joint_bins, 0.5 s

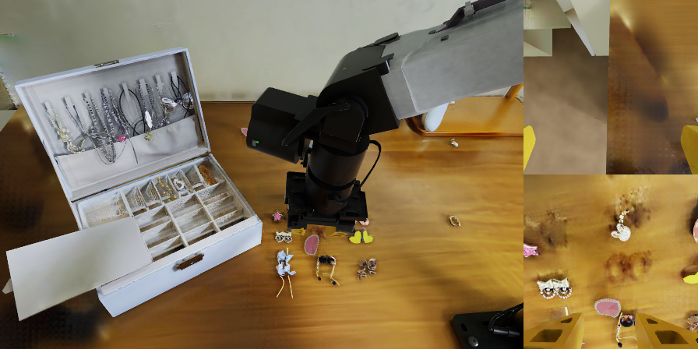R joints 61 100 65 -54 6 71, 163 -139 44, 10 -3 -99, -18 -98 1, 32. L joints 13 77 98 -84 7 12, 270 445 304, 46 -1 -89, 0 -100 1, 94. Camera -119 -15 453, 69 -10 -71, -9 -99 4

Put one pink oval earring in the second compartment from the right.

129 134 121 142 128 129 89 128 128 128 128 128 128 255
